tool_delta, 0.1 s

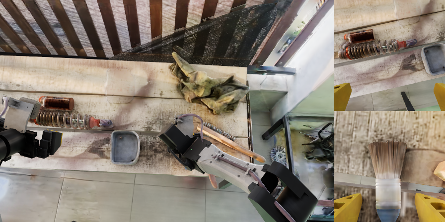R 40 889 261, -4 86 51, 100 0 7, 61. L -349 638 211, 15 83 54, 97 0 -26, 94. Camera 904, -2 92 38, 100 2 0

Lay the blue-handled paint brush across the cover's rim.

R488505511498496499501 L500500500500500500500
